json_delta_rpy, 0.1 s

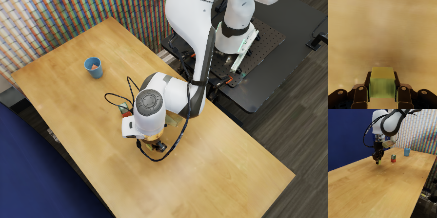R 619 141 62, 3 -2 -100, 12 -99 3, 31. Camera 763 373 892, -30 -34 -89, -74 67 0

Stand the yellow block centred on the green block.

{"arm": {"position": {"x": 0.1, "y": -28.5, "z": 9.0}, "rotation": {"roll": 0.1, "pitch": 0.1, "yaw": -0.1}, "grip": 0.00}}
